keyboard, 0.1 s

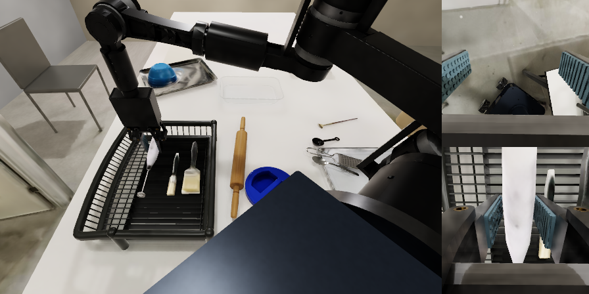R -205 468 449, 1 99 11, 100 0 -1, 32. L -579 268 -130, -22 94 24, 22 -20 96, 84. Base. Head -39 46. Camera 606, 0 72 69, 100 0 0

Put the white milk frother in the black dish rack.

R> a1 f4 s1 x32
